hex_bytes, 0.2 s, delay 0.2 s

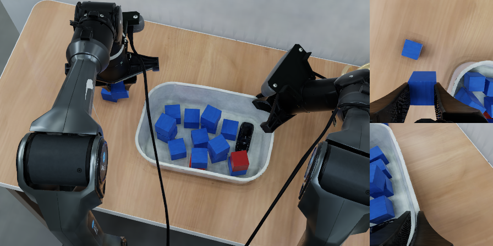R 151 890 472, -60 73 32, 57 11 82, 10. L -128 839 482, 1 100 8, 100 -1 9, 29. Camera 959, 0 90 43, 100 0 0

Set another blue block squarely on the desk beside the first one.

800800800800800800F2889C70C8B48037C4904FEF
